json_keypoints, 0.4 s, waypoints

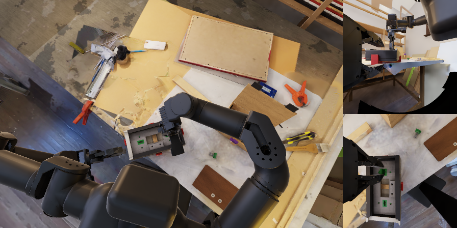R 313 28 86, 0 0 -100, -59 81 0, 27. L 162 206 39, 57 -82 0, 0 0 -100, 65. Camera 158 -38 957, 27 9 -96, 36 -93 1
{"right": {"points": [312.6, 28.6, 205.6, 326.5, 9.1, 85.7, 298.7, 47.3, 85.5]}, "left": {"points": [93.3, 304.3, 39.3, 161.6, 205.8, -3.8, 161.7, 205.5, 81.5]}}

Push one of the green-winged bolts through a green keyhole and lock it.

{"right": {"points": [312.1, 27.9, 201.1, 317.7, 19.3, 81.1, 305.9, 35.4, 81.0]}, "left": {"points": [93.3, 304.2, 39.4, 161.7, 205.8, -4.3, 161.8, 205.5, 82.1]}}
